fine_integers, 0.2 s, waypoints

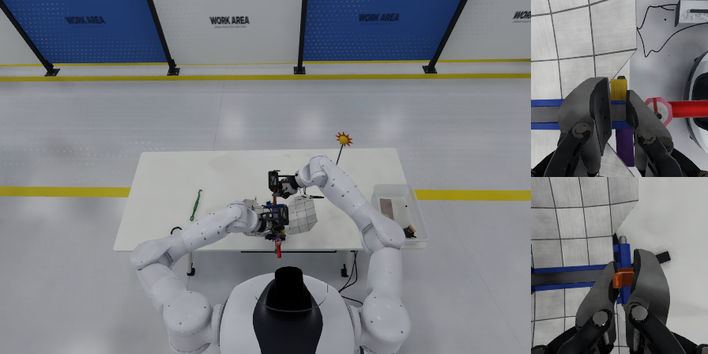R 519 28 279, -2 70 -71, 100 4 2, 13. L 380 1 202, 8 -68 -73, -100 -6 -5, 11. Camera -94 26 1335, 55 3 -84, 2 -100 -3
51921,2823,27874,-17183,-18059,-7272,1293,38031,92,20165,18391,-17737,7773,1144

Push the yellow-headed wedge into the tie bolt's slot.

51932,2799,27883,-17194,-18053,-7268,0,37983,228,19273,18428,-17709,7717,0
